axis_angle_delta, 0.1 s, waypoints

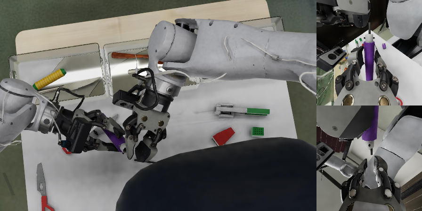R 215 80 308, -81 50 -30, -31 -81 -50, 18. L 260 118 231, -44 -86 -25, -81 50 -31, 29. Camera 187 34 1117, 16 -2 -99, -15 -99 0

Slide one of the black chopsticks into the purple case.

right position: -0.3 -1.9 2.5; rotation: 0.24 -0.93 0.28 2.7; gripper: 2.7
left position: 0.0 0.0 0.0; rotation: -0.93 -0.14 -0.35 0.1; gripper: 0.0
